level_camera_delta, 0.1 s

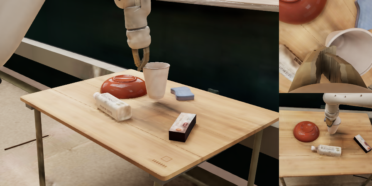R 15 384 1323, 16 99 0, 99 -16 2, 6. Camera 513, 0 34 94, 100 0 0

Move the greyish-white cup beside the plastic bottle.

R502512496499500500494
